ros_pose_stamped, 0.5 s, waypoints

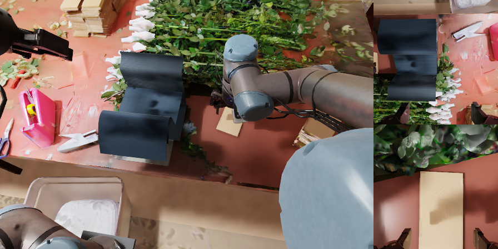R 498 -17 43, 0 1 -100, -25 -97 -1, 88. L 375 360 429, 48 -1 -88, 2 100 0, 87. Camera 71 2 757, 46 16 -87, 16 -98 -9
right_pose: {position: {x: 0.4978, y: -0.0174, z: 0.0431}, orientation: {x: -0.992, y: 0.126, z: 0.001, w: 0.003}}
right_gripper: {position: 0.0876}
left_pose: {position: {x: 0.3754, y: 0.3601, z: 0.4291}, orientation: {x: 0.011, y: 0.969, z: -0.004, w: 0.246}}
left_gripper: {position: 0.0873}

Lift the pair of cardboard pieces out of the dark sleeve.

right_pose: {position: {x: 0.4809, y: -0.0132, z: 0.0502}, orientation: {x: -0.992, y: 0.126, z: 0.002, w: 0.002}}
